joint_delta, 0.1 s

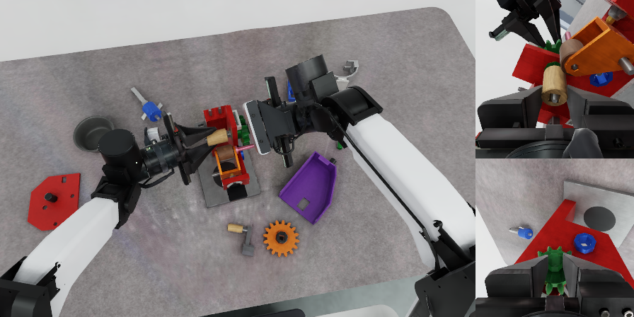R joints 17 115 104 -48 -25 -78, 456 -81 186, 34 54 -77, -89 -8 -45, 18. L joints -18 115 71 32 52 -107, 453 6 180, 32 -94 -13, -49 -5 -87, 27. Camera 162 1 748, 38 -6 -92, -16 -99 0

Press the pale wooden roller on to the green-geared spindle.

R510500499508503506482 L498502501501496498473
